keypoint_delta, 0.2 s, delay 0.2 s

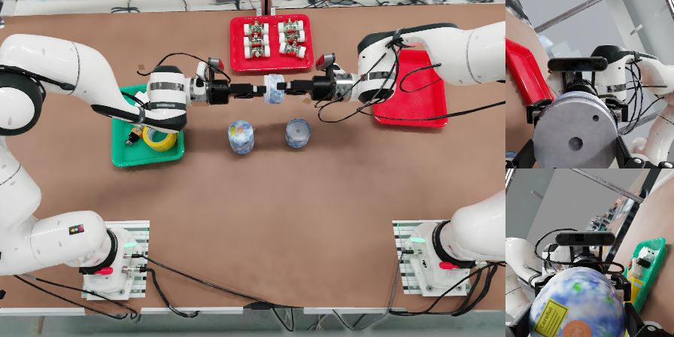R 44 811 522, -100 -4 0, -3 90 43, 89. L 14 814 512, 100 1 0, 1 -91 -42, 81. Camera 1051, -3 95 31, 100 3 0

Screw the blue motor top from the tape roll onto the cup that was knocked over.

R498500498499535517501463482 L499499501500536516501462482
